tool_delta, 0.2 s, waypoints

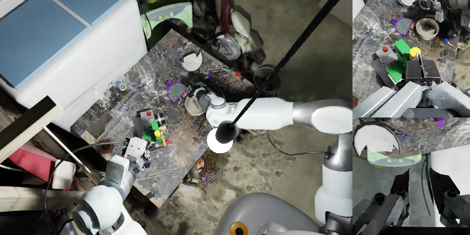R 58 935 502, -35 56 75, -91 -3 -40, 23. L -89 721 173, 28 67 69, 93 0 -38, 0. Camera 1099, 0 94 33, 100 0 0

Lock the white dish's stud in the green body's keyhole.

R498489531504498499501 L500500500
